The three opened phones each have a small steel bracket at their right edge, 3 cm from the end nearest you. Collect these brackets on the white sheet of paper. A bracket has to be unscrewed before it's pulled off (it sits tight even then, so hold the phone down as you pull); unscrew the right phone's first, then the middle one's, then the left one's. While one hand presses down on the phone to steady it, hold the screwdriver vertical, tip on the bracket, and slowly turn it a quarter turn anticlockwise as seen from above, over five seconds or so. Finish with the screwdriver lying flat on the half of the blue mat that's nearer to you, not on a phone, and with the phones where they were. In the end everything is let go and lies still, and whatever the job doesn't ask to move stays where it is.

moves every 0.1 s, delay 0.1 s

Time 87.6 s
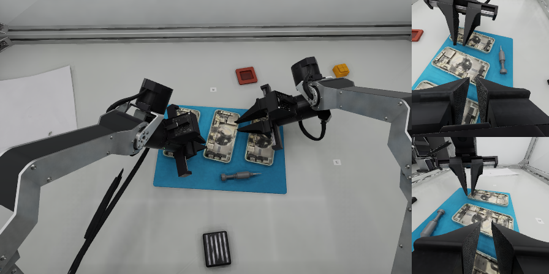C565 R519649325414550493489495599021 L501649310564575516519504402014

L512501498500503500500
L511502499500503500500
L512504497499503500500
L510503497499503500500
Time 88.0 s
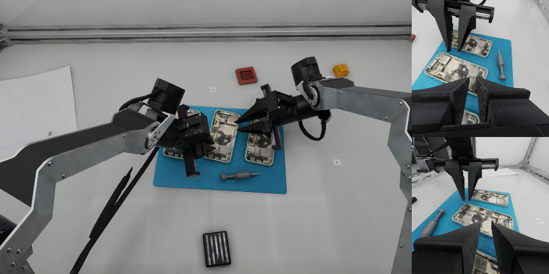C565 R519649325414550493489495599021 L505650310565575514516504401014

L510502498
L510502498500503500500
L509502498
L508502498500502500500
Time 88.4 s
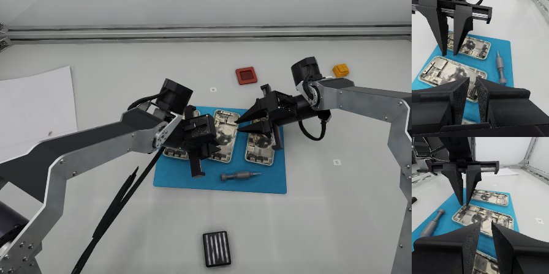C565 R519649325414550493489495599021 L508651310565575512513504401014

L505501498
L503501498
L502500499
hold
